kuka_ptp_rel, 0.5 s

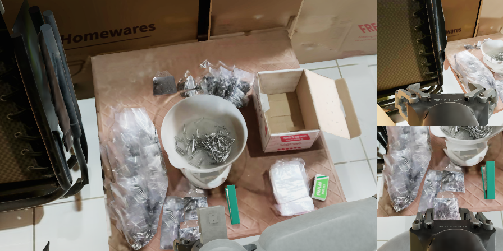R joints -14 66 -74 115 114 13 80, 298 31 33, 36 10 -93, 1 -99 -11, 51. L joints 114 -80 -73 -135 -12 33 44, 306 337 204, 79 -19 -58, -25 -97 -3, 102. Camera 95 69 1033, 42 -6 -90, -13 -99 0

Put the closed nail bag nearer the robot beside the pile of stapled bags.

R: PTP_REL {A1 5.88, A2 0.30, A3 0.46, A4 5.38, A5 5.08, A6 1.97, A7 4.07}
R: GRIP(34.1)
